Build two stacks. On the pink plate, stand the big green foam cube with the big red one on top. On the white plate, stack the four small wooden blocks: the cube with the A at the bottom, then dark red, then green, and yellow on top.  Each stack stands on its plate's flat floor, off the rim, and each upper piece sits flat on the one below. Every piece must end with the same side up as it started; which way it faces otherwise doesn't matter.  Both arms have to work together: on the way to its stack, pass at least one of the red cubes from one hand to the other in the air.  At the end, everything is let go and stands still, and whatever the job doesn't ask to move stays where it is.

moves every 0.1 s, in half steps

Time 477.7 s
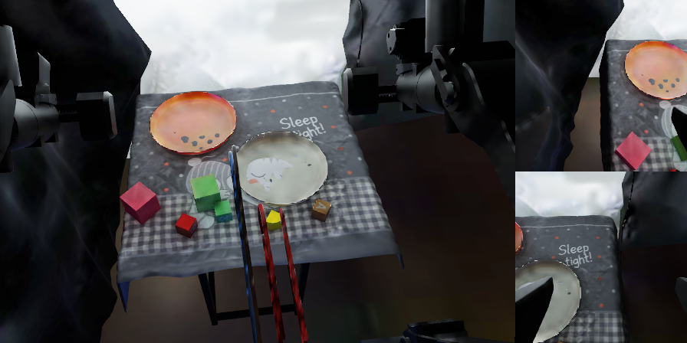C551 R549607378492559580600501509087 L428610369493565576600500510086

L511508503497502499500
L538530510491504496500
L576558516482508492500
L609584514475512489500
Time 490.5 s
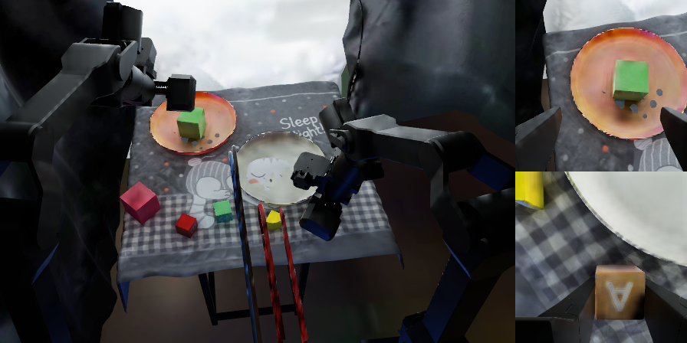C551 R529674364474596513545500589025 L451638408505579561600500492070

R500480500500502500490
R502460499500504500490
R493430508500516500490
R489414513498528501490
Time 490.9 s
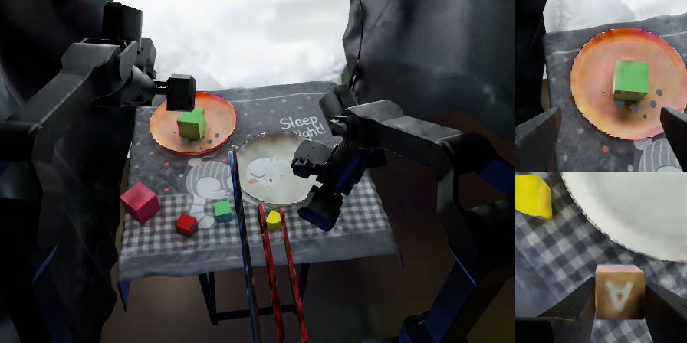C551 R528665365475596515551500586025 L451638408505579561600500492070

R479426528501530502490
R474450535500524500490
R481478523500512500490
R492494507
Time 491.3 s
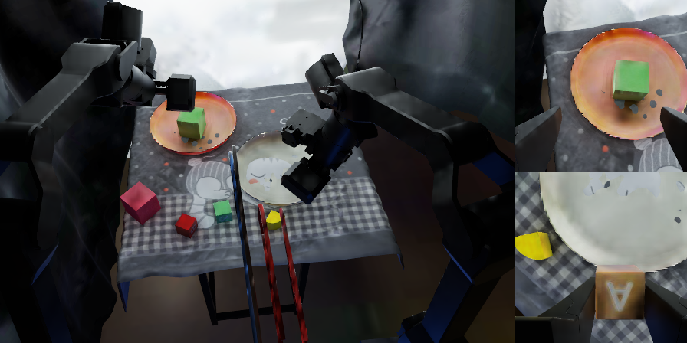C551 R525656370477596518563500578025 L451638408505579561600500492070

hold
hold
hold
R498502504500504500490
R489506520497514499490
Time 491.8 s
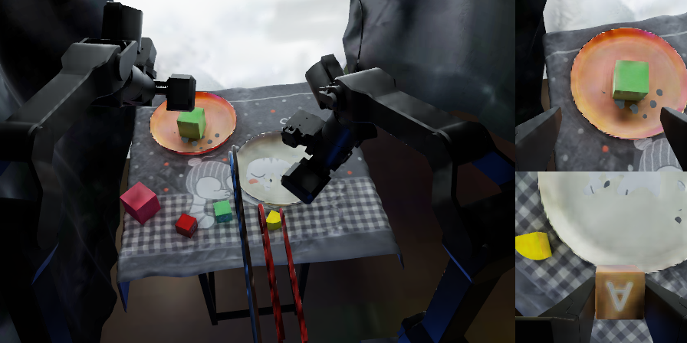C551 R524656370477596518564500577025 L451638408505579561600500492070

R476514539497526499490
R465522552500536500490
R457528557500540500490
R453532559501540502490
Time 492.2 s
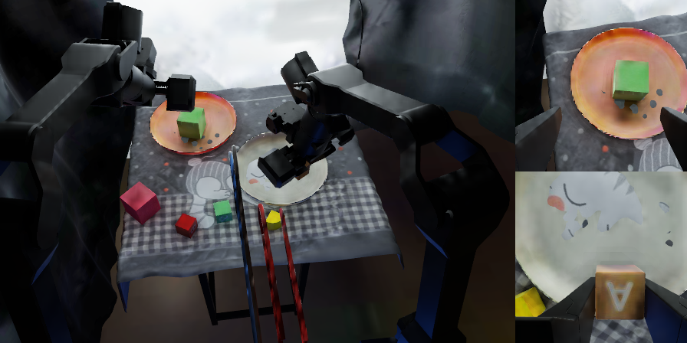C551 R517661380482596522581501559025 L451638408505579561600500492070

R455532551501538502490
R464526541501532502490
R475516526501520502490
R490508510500508500490
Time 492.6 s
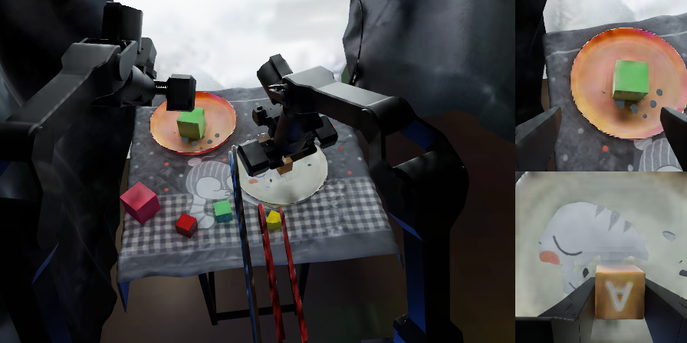C551 R510666387486596526590502543025 L451638408505579561600500492070

R498500504
hold
hold
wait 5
R498508504
